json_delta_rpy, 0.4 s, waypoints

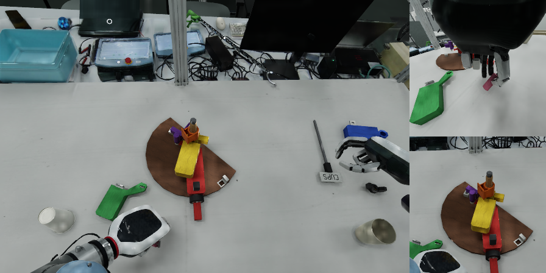R 460 -506 226, 16 97 -19, 95 -21 -24, 38, tips -29 109 192, -30 162 193, -52 159 185, -19 106 114, -62 116 85. L 267 83 76, -46 -34 -82, -77 61 18, 21, tips -66 -109 174, -63 -151 176, -84 -159 173, -37 -102 119, -79 -117 77. Camera 186 -29 844, 50 -7 -86, -6 -100 5

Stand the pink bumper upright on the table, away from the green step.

{"right": {"position": {"x": -0.1, "y": -0.2, "z": -0.3}, "rotation": {"roll": 0.1, "pitch": 0.1, "yaw": 0.0}, "grip": 0.38, "thumb": {"thumb_x": 0.0, "thumb_y": 0.4, "thumb_z": -0.2}, "index": {"index_x": 0.0, "index_y": -0.7, "index_z": -0.3}, "middle": {"middle_x": 0.0, "middle_y": -0.2, "middle_z": -0.1}, "ring": {"ring_x": 0.1, "ring_y": 0.1, "ring_z": -0.1}}, "left": {"position": {"x": -15.4, "y": -10.8, "z": 5.1}, "rotation": {"roll": -14.3, "pitch": 8.9, "yaw": -8.1}, "grip": 0.00, "index": {"index_x": 0.0, "index_y": 0.1, "index_z": 0.0}, "ring": {"ring_x": 0.2, "ring_y": -0.1, "ring_z": -0.2}}}
